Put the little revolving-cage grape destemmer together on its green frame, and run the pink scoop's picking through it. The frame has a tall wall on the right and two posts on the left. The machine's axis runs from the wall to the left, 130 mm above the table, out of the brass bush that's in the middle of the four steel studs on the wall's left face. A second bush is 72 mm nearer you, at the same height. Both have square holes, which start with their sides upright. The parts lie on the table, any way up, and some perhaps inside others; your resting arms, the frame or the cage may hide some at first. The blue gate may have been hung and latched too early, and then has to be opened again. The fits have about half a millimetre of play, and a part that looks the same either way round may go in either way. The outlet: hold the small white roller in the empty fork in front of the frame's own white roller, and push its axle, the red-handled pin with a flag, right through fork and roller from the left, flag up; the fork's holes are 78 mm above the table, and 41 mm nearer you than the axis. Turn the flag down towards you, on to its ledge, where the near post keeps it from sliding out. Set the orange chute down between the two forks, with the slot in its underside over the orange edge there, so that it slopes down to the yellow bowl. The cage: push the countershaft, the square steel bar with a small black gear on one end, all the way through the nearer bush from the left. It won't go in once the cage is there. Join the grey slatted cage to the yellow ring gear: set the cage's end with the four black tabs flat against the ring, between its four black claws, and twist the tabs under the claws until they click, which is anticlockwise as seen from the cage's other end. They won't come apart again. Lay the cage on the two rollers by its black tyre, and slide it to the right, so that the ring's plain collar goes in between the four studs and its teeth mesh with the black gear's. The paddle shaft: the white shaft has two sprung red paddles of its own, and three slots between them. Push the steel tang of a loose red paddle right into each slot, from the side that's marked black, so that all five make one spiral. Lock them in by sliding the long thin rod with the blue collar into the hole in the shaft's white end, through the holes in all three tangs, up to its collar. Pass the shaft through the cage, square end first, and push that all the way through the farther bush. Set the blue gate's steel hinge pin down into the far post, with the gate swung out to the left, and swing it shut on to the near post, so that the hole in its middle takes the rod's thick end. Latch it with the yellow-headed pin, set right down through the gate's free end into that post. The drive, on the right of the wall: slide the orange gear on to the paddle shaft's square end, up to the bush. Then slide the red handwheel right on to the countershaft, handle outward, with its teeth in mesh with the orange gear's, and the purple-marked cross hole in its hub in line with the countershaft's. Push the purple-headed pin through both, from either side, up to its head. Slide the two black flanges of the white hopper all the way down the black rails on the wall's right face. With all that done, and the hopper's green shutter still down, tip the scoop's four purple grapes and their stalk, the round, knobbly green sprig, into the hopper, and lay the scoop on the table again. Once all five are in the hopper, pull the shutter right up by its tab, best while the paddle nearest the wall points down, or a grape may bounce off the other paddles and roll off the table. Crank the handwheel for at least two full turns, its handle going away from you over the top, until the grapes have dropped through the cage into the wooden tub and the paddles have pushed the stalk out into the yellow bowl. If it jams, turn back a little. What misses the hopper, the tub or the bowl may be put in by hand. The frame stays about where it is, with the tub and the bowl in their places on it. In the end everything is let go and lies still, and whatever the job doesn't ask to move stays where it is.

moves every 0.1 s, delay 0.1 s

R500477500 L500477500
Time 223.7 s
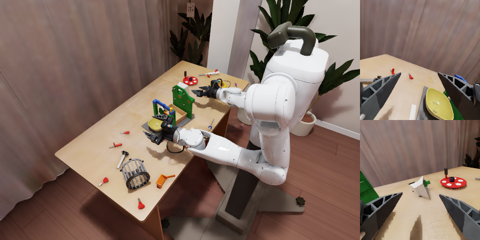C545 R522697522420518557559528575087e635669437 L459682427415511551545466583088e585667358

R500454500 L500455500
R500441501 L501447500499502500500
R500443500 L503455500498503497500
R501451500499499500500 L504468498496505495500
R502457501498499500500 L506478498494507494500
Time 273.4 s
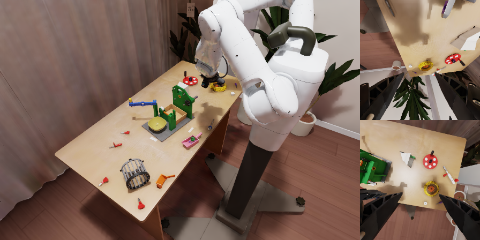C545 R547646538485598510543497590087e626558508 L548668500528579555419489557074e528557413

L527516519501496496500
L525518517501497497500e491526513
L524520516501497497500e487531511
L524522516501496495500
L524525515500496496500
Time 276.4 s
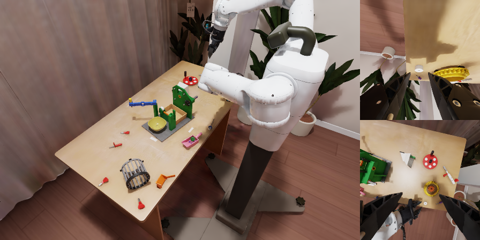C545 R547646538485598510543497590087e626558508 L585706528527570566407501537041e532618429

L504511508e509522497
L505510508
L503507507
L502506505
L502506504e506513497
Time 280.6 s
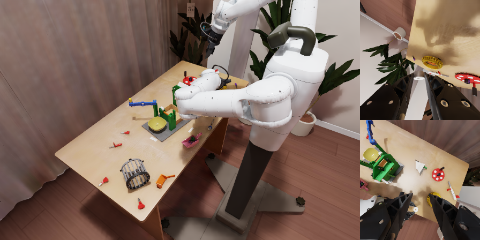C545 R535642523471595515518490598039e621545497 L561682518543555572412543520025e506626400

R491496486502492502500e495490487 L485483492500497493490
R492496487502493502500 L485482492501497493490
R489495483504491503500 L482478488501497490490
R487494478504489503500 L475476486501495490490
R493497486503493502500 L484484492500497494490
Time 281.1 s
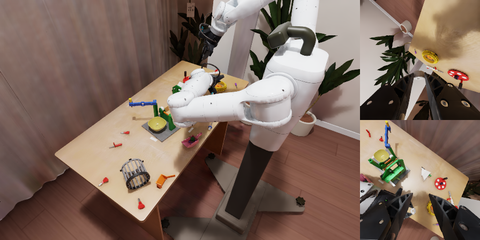C545 R529639514463592516504484599039e620543494 L551672512546548575419557514025e501624388

R492497486503493502500 L485484491501497494490
R489496481503490502500 L479480488503496491490e495503475
R486495478504488503500 L473478485503495490490e495504470
R492498486502493502500 L485487490502497493490
R493498485502493501500 L484486491503496495490
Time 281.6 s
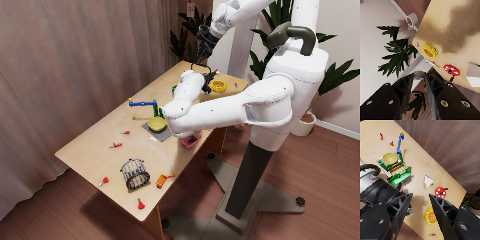C545 R523636506456588516491478597039e620542492 L540663506547539579427567511025e498624377

R489496482504490502500 L479483487505495493490
R487496477504488503500 L472481484506494492490
R494500485502493501500e497499498 L483490489503496495490
R494500485502493501500 L483489490504496495490
R490498481503490502500 L478484486507495493490
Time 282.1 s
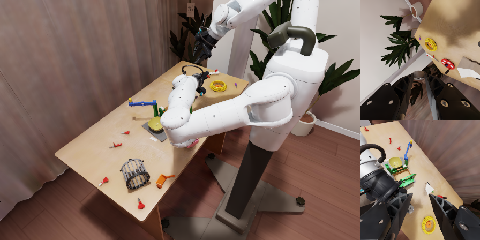C545 R517633498449585515479471594039e618541491 L530657500545528585433574510025e497624366

R488497477504488502500 L470485483508493493490
R494501485502492500500 L482491489505496496490
R494501485502492500500 L483490489504496495490
R490500481503490502500 L477485486507495493490
R488499476504489502500 L470485483507493493490
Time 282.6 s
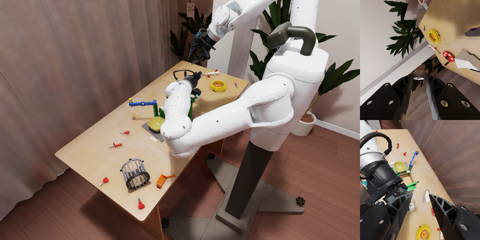C545 R511630490442581511467465588039e616541491 L519650493539514591441579514025e498625356

R494502485503493500500 L481492490504496496490
R494501485503492500500e494500500 L482490490505496496490
R491500481504489501500e493501500 L476486486507494494490
R489500479503489502500 L471486484506493493490
R494502485502492500500 L481491489504496495490
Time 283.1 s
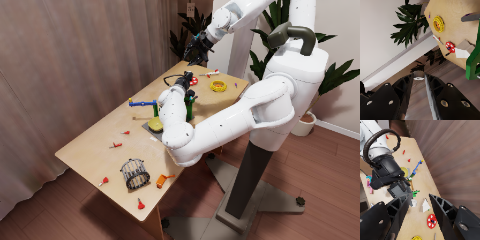C545 R504627481436577508457457579039e613541490 L507644485531500595448584517025e500625348

R500505493501496498500 L484492492504497497490e505505492
R502505498 L484492492504496497490e505505492
R503506499 L484493492504496497490
R503506499 L488494493503497497490
R503506499 L490495495502498497490
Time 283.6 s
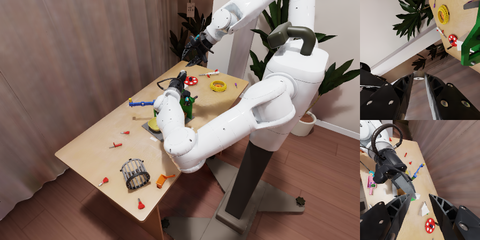C545 R503627479435576506454455577039e612541490 L500640481526492596452585520025e502626344

R503506499 L492495496502498498490
R502504500 L493496497
R501502500 L493496496502499499490
L493495496502498498490
L492497497502498498490
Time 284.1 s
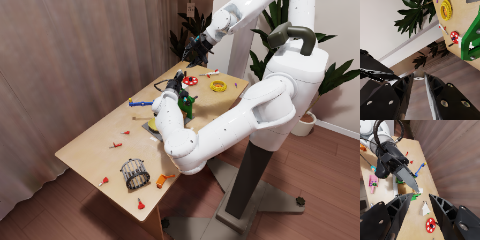C545 R503628478436577505453456576039e612540489 L496638479523488597454586522025e502625342

L496497499
L498498500
hold
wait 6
R494508500500501500500
R489515500499502500500
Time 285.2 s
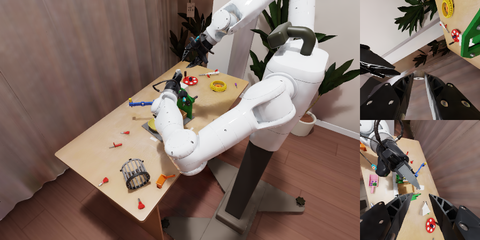C545 R503629478436577506453456576039e611540489 L495637478522486597455587522025e503625342

R492515499
R493511499
R492510500
R493509500
R496506499
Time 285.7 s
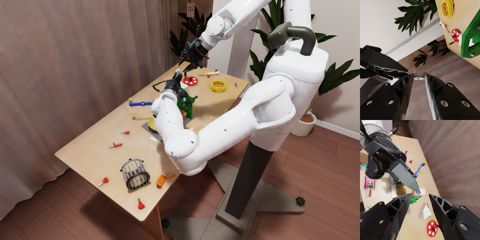C545 R498635479437577506454457577039e604542489 L494637478522486597455587522025e503625342

R496505499
R495505500
R495506500
R495506500
R496505500
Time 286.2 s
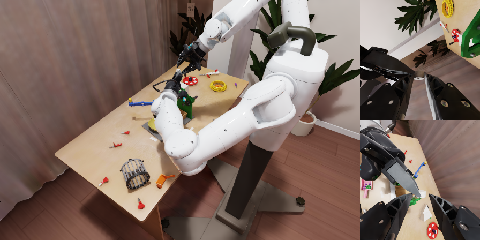C545 R496638479437577506454457577039e601543490 L495637478522486597455587522025e503625342

R498503500
hold
hold
hold
R500500499500500500461
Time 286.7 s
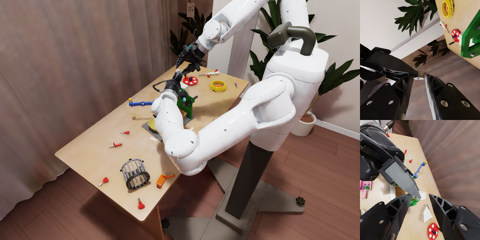C545 R496638479437577506454457577039e600544490 L495637478522486597455587522025e503625342

R500500499500500500461
R500500500500500500476
R500500500500500500476
R500500499500500500476
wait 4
L500501500500500500514
L500501500500500500508
L500501500500500500505
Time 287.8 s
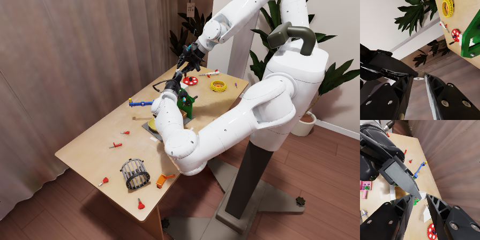C545 R496638479437577506454456577025e600544490 L495637478522486597455586522030e503625342

hold
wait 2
L497502491
L496503483
L496503487
L499503489
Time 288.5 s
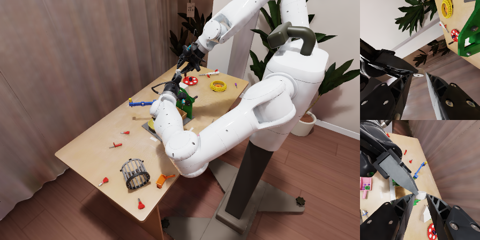C545 R496638479437577506454456577025e600544490 L493637474521486597455586523033e503624339

L499502488
L498503487
L499502490
L499502492
L499502492
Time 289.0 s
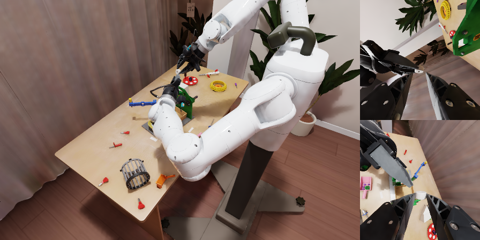C545 R496638479437577506454456577025e600544490 L492638469521486597455586523033e505623336

L499502492
L499503492
L500502494
L500501497
hold
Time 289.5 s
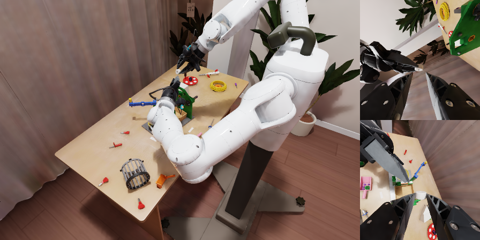C545 R496638479437577506454456577025e600544490 L492639466521486597455586523033e505622333

hold
hold
L491510494493494500540
L481520489487489500540
L478522486486488500528
L478522487486487500510
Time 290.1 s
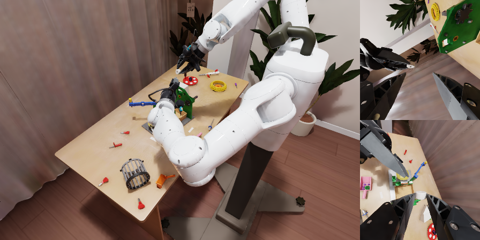C545 R496638479437577506454456577025e600544490 L486644463511498599453588507069e507619329

L478521487486487500500
L479521486486488500500
L478520486486488501500
L478520487487487501500
L479520488487487500500
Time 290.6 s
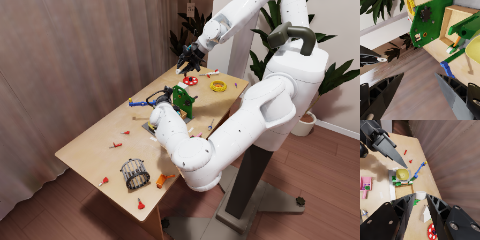C545 R496638479437577506454456577025e600544490 L474657456487525596455585472075e509614324

L480521487486488500500
L478519487486488500500
L478519487486487500500
L479519489487487501500
L480520490487488500500
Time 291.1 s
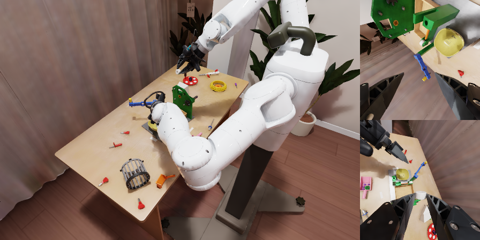C545 R496638479437577506454456577025e600544490 L462669448465549580466573441075e509614324

L479521489486488500500
L477520488487487500500
L477520488487487501500
L477520488486488501500e493514519
L478520489486488500500e492515522
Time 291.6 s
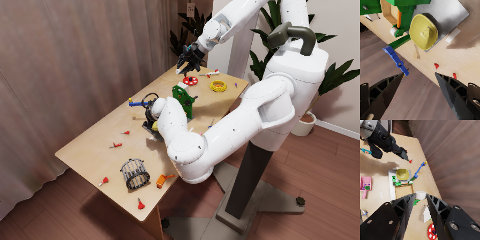C545 R496638479437577506454456577025e600544490 L451680441449566555483554418075e505617332

L477521488487487500500
L477521488486487500500
L477521488486487500500
L477520488486487501500
L476521487486487501500
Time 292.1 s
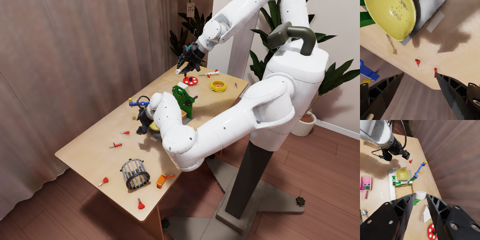C545 R496638479437577506454456577025e600544490 L439692433440577522504531405075e501623345

L478519489487488500500
L482515490489490500500
L485512492492492501500
L491507496495495501500
L493506496496496500500
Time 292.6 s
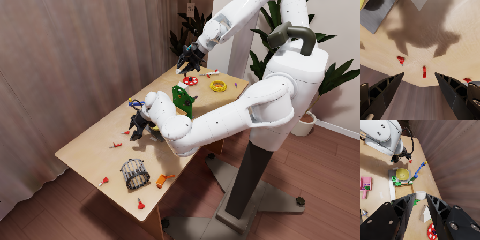C545 R496638479437577506454456577025e600544490 L430701428438578495522511403075e499627361

L492505496496496500500
L492506495495496500500
L494505497496496500500
L494504497497497500500
L494503497497497501500
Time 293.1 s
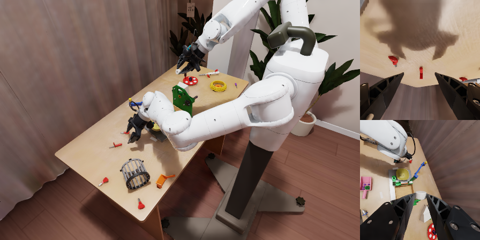C545 R496638479437577506454456577025e600544490 L427703426439578487527505404075e499628367

L494503497497497501500
L496504498497497500500
L497502498
hold
hold
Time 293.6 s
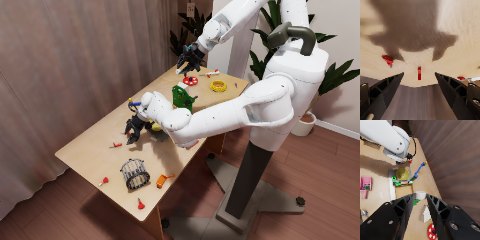C545 R496638479437577506454456577025e600544490 L426705425439577481531501405075e499629371

hold
hold
L498502499500500500460
L495505499500500500460
L495507498500500500462
L496508497500500500481
